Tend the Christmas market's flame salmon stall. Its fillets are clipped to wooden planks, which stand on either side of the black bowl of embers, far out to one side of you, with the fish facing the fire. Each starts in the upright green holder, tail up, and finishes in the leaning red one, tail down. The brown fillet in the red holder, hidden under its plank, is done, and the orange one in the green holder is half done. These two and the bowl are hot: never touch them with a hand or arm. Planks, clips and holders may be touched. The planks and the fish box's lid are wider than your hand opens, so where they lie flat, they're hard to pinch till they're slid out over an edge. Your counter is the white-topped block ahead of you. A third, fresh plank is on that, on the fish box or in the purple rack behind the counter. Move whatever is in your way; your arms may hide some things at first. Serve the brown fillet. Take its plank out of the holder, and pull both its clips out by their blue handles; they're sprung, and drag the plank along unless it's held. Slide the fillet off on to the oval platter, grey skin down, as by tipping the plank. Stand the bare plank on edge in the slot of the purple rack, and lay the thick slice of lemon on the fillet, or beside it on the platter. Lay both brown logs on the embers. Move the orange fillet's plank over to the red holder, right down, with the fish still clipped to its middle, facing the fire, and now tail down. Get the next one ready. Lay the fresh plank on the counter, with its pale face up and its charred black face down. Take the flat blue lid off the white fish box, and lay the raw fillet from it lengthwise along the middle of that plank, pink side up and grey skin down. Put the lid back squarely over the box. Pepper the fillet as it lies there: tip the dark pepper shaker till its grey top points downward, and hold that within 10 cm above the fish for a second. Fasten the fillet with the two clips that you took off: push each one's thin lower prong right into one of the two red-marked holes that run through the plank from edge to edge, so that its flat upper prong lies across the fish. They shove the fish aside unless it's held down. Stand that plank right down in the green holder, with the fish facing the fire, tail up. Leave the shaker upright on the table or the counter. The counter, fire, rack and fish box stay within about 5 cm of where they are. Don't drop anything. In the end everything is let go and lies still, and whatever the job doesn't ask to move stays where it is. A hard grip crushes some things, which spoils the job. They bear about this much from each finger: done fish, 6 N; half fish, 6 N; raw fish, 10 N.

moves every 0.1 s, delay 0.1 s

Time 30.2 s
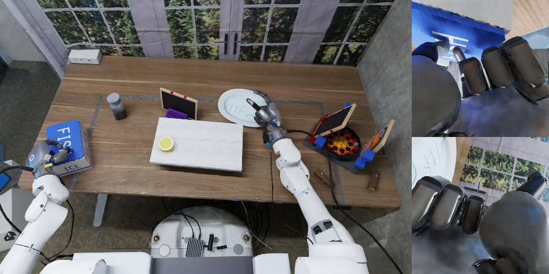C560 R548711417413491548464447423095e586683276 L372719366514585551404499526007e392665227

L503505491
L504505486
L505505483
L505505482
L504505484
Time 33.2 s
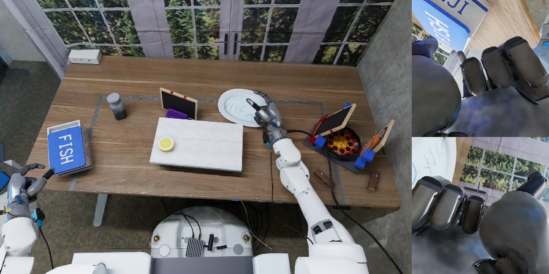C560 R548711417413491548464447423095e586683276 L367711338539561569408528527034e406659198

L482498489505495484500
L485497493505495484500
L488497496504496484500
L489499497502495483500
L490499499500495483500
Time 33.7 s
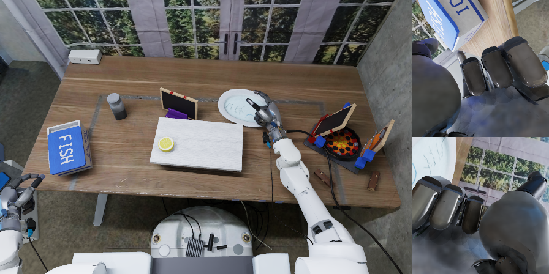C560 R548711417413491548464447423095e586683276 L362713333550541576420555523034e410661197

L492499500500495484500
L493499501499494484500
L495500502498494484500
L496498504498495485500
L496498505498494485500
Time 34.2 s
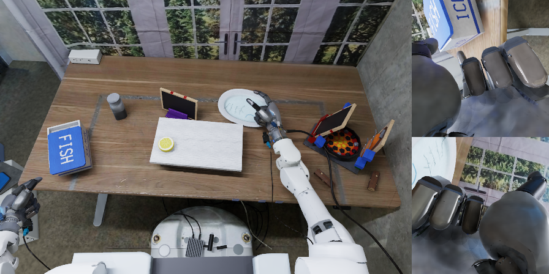C560 R548711417413491548464447423095e586683276 L361717331554526580441580514034e410663199

L496498506497494485500
L497499506497494485500
L497498507496494485500
L497500506496493485500
L496498507496493486500
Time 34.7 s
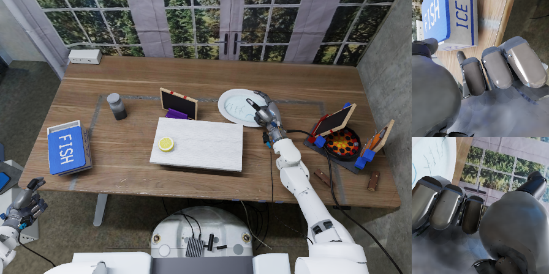C560 R548711417413491548464447423095e586683276 L362720332551515585469595502034e408666203

L496499507496493486500
L494497506498496492500
L495497506497496493500
L497500506496494489500
L496498507497495492500
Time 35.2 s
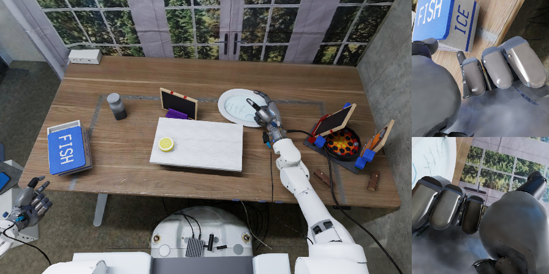C560 R548711417413491548464447423095e586683276 L363722333546510588492599492034e407669209

L493496505499498498500
L494495504
L495496503
L496496502
L496496502
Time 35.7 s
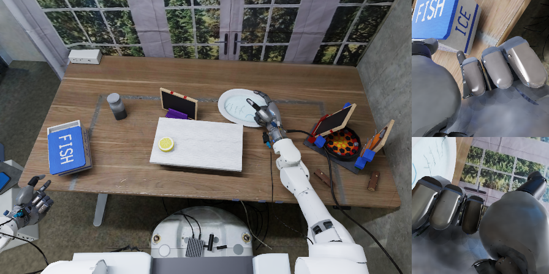C560 R548711417413491548464447423095e586683276 L363722334544510589498600490034e406671213

L497497502
L498498502
L499499501
hold
hold
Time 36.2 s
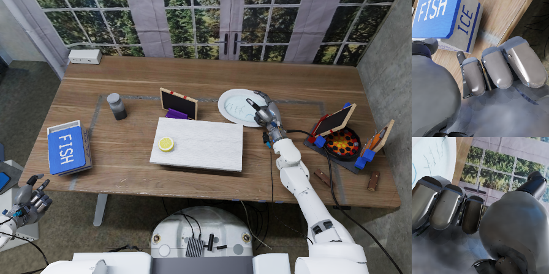C560 R548711417413491548464447423095e586683276 L362722334544510589497599490034e406671213

hold
L505500507
L508501512500499500500
L511501514
L508502509
L506501508
L505501507
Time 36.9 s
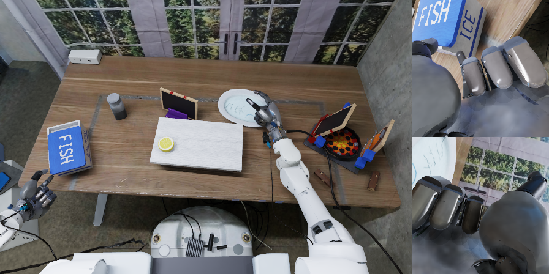C560 R548711417413491548464447423095e586683276 L364722339543510590497599490034e407673216

L506501508
L506502508
L506501508
L505501507
L504501506
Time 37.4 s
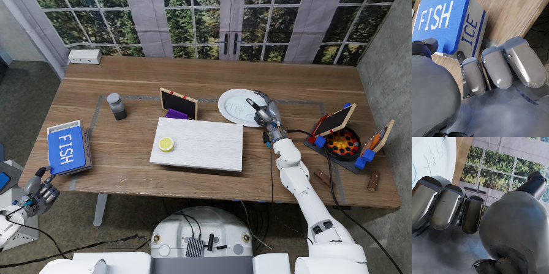C560 R548711417413491548464447423095e586683276 L366722342543510590497599490034e407674218

L503501503
L502501501
hold
hold
L501501500500500499465
L501501500500500500465
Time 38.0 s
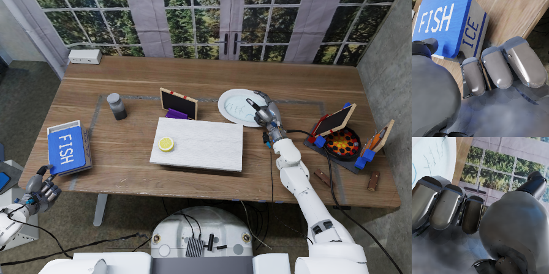C560 R548711417413491548464447423095e586683276 L367722344543510590497600491021e407675219

L500501499500500500495
hold
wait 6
L502488499
L505475498500501500498
L515471497501505500498
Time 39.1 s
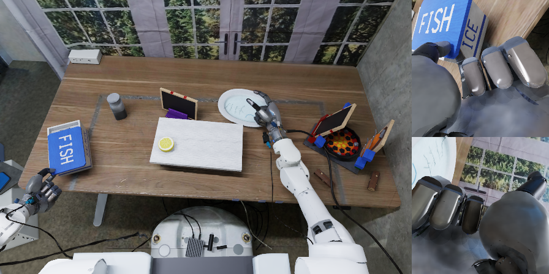C560 R548711417413491548464447423095e586683276 L368720343544510589498599490005e407674218

L523474495500508500498
L530480496499508501498e491486487
L531483499500507502498e491486487
L523492499500505502498
L525496501499504502498
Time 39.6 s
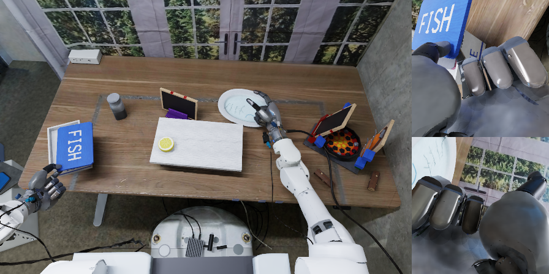C560 R548711417413491548464447423095e586683276 L380710342553509584497600491005e404670214

L532495505499504503498
L527495505500503502498
L527501505500502502498e503499494
L531507505500500504498e506500493
L538515501500500503498
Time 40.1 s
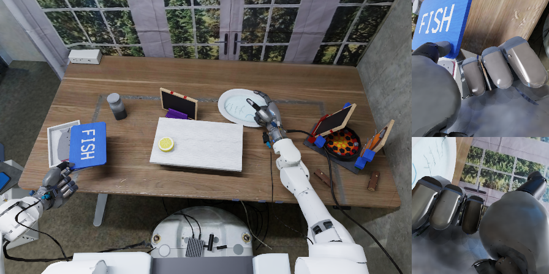C560 R548711417413491548464447423095e586683276 L391709344555514583491599489005e407671212

L537520497500500502498
L531524491500499501498
L526525487
L518517490
L513517485500499497498
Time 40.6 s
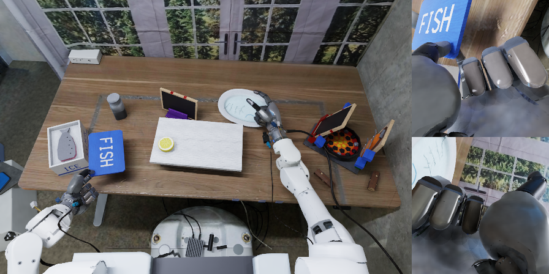C560 R548711417413491548464447423095e586683276 L404720340553517583487599489005e416672205

L509519480
L510520479500499497498
L507519477500500496498
L504520474501500496498
L502522472500499497498
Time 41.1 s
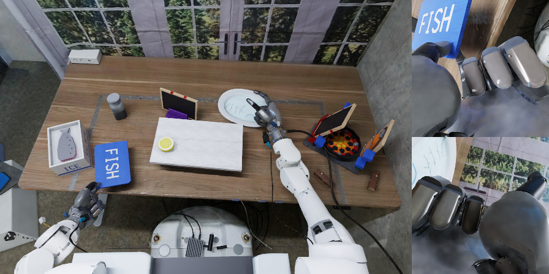C560 R548711417413491548464447423095e586683276 L408729331553513584491599491005e422669198

L503520475500500497498
L502517481500500497498
L500515485500500497498
L501511489
L501510494
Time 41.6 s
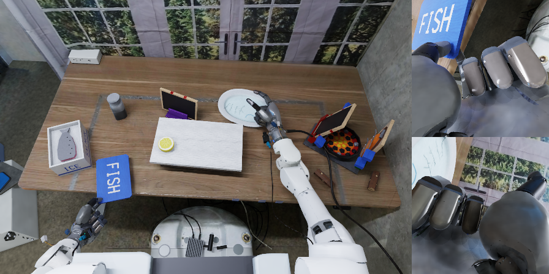C560 R548711417413491548464447423095e586683276 L409738321553510584495599491005e425665192

L501509498
L501508501
L501506502
L501505504
L501505504
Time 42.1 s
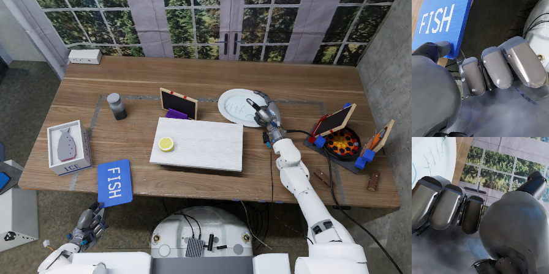C560 R548711417413491548464447423095e586683276 L409743319553510584496599490005e425665192

L501504504
L501500504
L501499503
L501498503
L501498503
L501498503
L501498503
L500498503
L500499502
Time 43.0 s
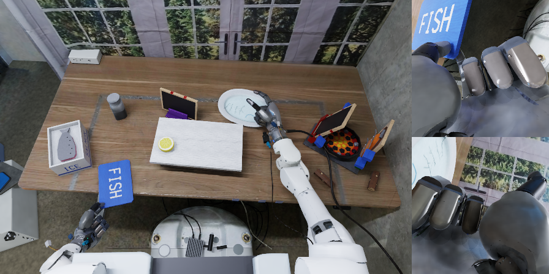C560 R548711417413491548464447423095e586683276 L409744320553510584496599491005e425665192

hold
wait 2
L500500500500500500534
L500500500500500500534
L500500500500500500520
hold
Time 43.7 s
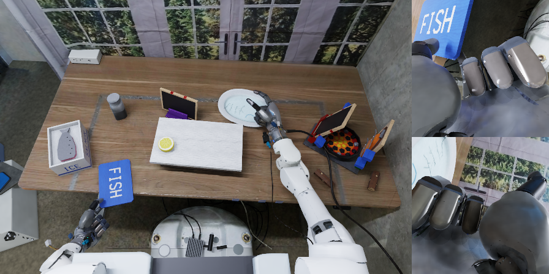C560 R548711417413491548464447423095e586683276 L409744320553510584496600491032e425665192

hold
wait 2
L491498488
L483497476
L481500474
L480499481500502506500
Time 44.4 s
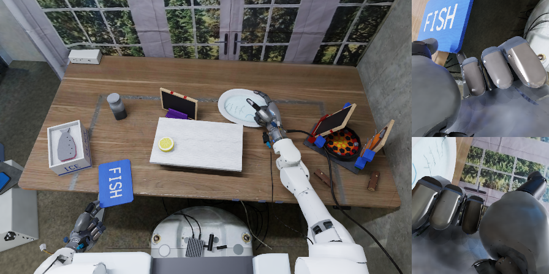C560 R548711417413491548464447423095e586683276 L406742316554508584496600492034e424663190

L478494488502504511500
L480492493504506513500
L486491498505508514500
L493490503506509514500
L498491505506510513500
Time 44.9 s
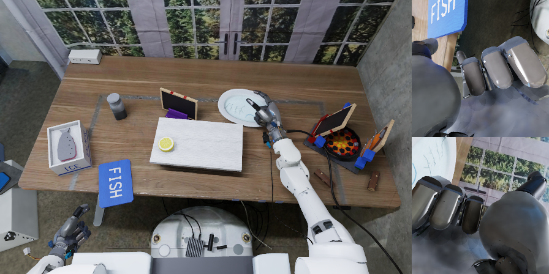C560 R548711417413491548464447423095e586683276 L397738314560515579475597501034e421658188

L503492506506512512500
L505492508507512512500
L507492509507512512500
L509493510506513512500
L511492513506514511500
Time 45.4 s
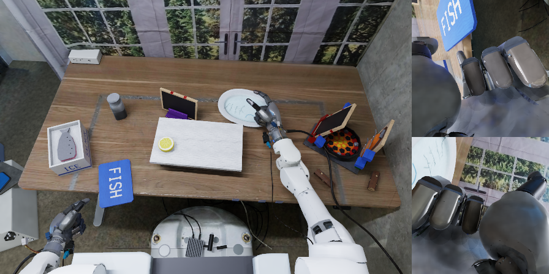C560 R548711417413491548464447423095e586683276 L399733318572521566455587520034e416656189

L512491515507513511500
L512492516506513512500
L513492517506514512500
L514491518506514512500
L515492518506514511500
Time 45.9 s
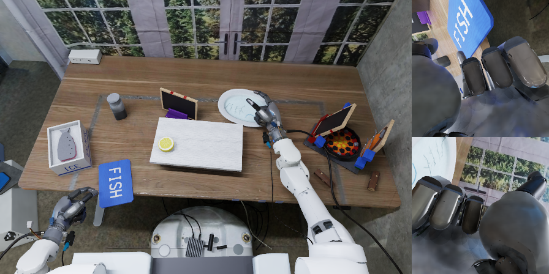C560 R548711417413491548464447423095e586683276 L405728326580532550445572542034e409657194

L516492518505514511500
L516492519505514512500
L517492520505515512500
L517492521504515512500
L516492522504514513500
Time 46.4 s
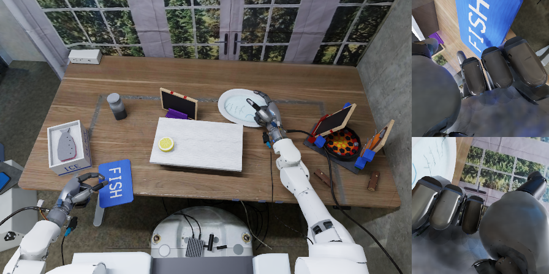C560 R548711417413491548464447423095e586683276 L414724335583546532445556562034e401658203

L517491522504514513500
L519491522504514512500
L519491523504514513500
L519492523504515513500
L520491524503515513500
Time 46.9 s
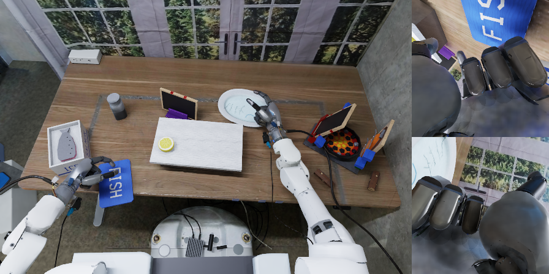C560 R548711417413491548464447423095e586683276 L422721345575564515451539578034e392657215

L519492524503514513500
L519492525503514514500
L520492525503514514500
L521491526503514514500
L521492526503514514500
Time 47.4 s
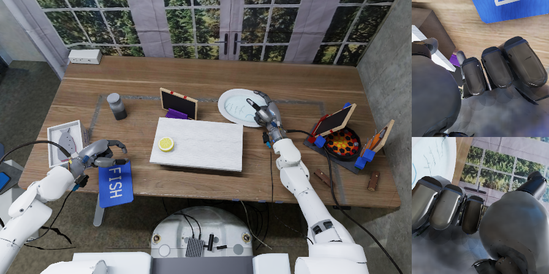C560 R548711417413491548464447423095e586683276 L431718357560580501464526590034e384654233

L520492527503513514500e493494541
L520492527503513514500e496496541
L521490529504513514500
L521490530504513515500
L521490530503513514500
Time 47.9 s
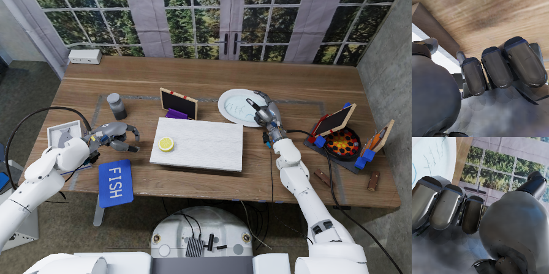C560 R548711417413491548464447423095e586683276 L440717369535593492481515597034e381651253

L522489531504513514500
L522489533504512514500
L524489532504512513500
L525488533504512513500
L524489533504512514500
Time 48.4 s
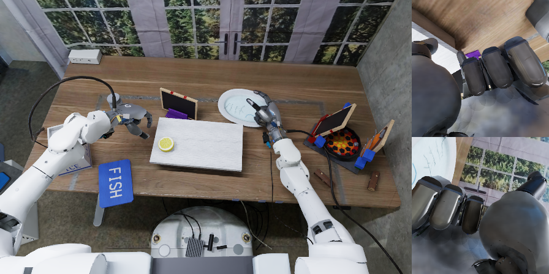C560 R548711417413491548464447423095e586683276 L449715382506599491500509600034e386655273

L525490533505512514500
L525491532505511514500
L525492532504511514500
L525492532504511514500
L524492533505511514500
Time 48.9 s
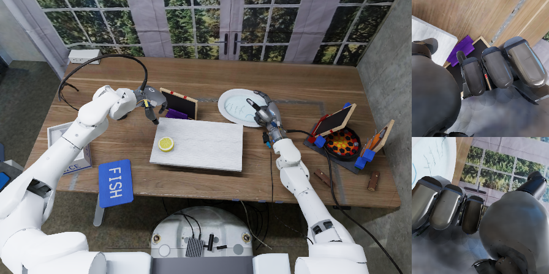C560 R548711417413491548464447423095e586683276 L458712398478597500518505598034e397656294

L524493533506511515500
L523494532506511515500
L523494529505510513500
L519495526505508511500
L515496521504506509500
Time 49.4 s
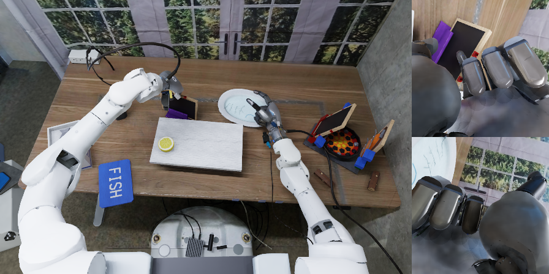C560 R548711417413491548464447423095e586683276 L467710413454588514535503594034e411651310

L510498511502504505500
L508498510502503504500
L507499511502503505500
L509499510502503504500
L508499508502503503500
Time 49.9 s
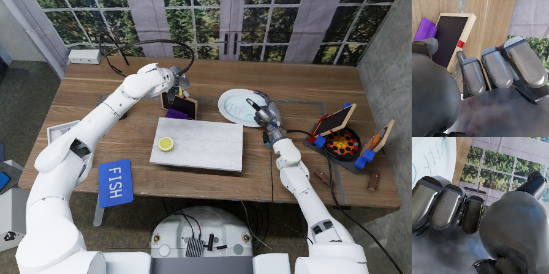C560 R548711417413491548464447423095e586683276 L471710420446582521540503591034e418648316

L506499507502502503500
L506499507502502503500
L506500506501502503500
L506500506501502503500
L505499505
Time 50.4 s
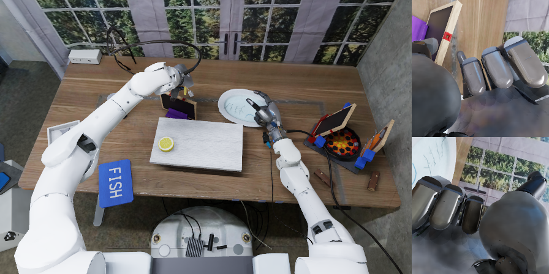C560 R548711417413491548464447423095e586683276 L473709423442578525543503590034e421646318

L504499502
hold
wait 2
L496506498505501498500
L491510497508501497500
L487517492506500497500
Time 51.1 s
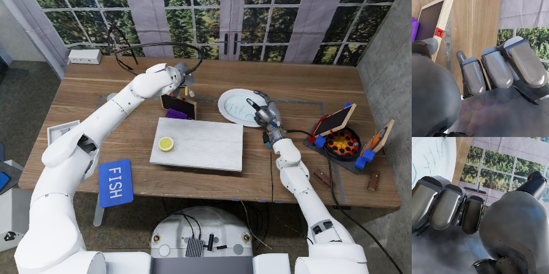C560 R548711417413491548464447423095e586683276 L473709425443576531545497589034e421647318

L491516494
L494512498
L495508501
L493508501
L494509501
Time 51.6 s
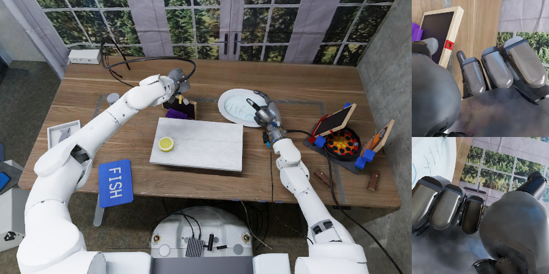C560 R548711417413491548464447423095e586683276 L469713424445576534545492589034e416651313

L494510501
L495508500
L498505498
L500504498
L500504498
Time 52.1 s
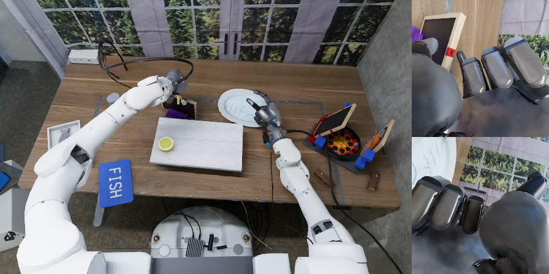C560 R548711417413491548464447423095e586683276 L467716425445576534545492589034e416651313

L500503498
L500503498
L500502499
hold
hold
L500501500500500500465
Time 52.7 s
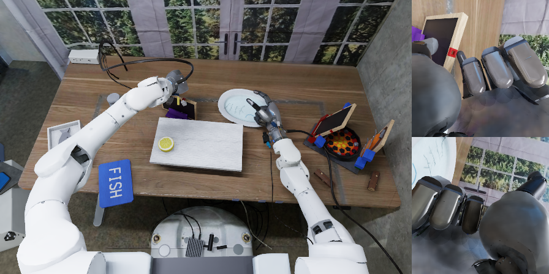C560 R548711417413491548464447423095e586683276 L467716425445576534545493589034e416651313

L500500500500500500465
L500500500500500500494
L500500500500500500495
L500500500500500500495
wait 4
R494494488496495503460 L500487500
R488488475493490506460 L500474500
